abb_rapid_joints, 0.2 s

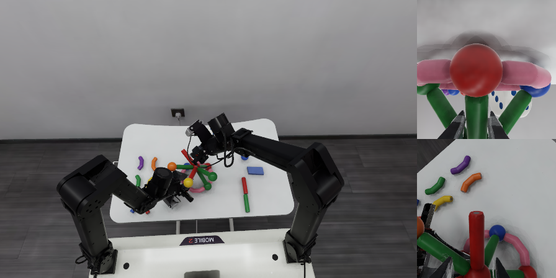R joints 36 102 67 -17 -23 -5, 332 10 169, 22 65 -73, 76 -58 -28, 31. L joints -40 107 25 45 5 -174, 281 38 57, 53 -59 -61, 74 67 1, 17. Camera -101 -23 925, 54 -2 -84, -5 -100 -1
T_ROB_R: MoveAbsJ [35.8,101.7,66.7,-16.7,-22.9,-4.6], vmax, fine, tool0;
T_ROB_R: g_MoveTo 30.7;
T_ROB_L: MoveAbsJ [-40.3,107.0,25.1,45.5,4.7,-173.8], vmax, fine, tool0;
T_ROB_L: g_MoveTo 16.8;

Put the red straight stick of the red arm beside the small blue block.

T_ROB_R: MoveAbsJ [36.0,102.8,67.1,-16.0,-23.1,-4.4], vmax, fine, tool0;
T_ROB_R: g_MoveTo 30.2;
T_ROB_L: g_MoveTo 0.0;
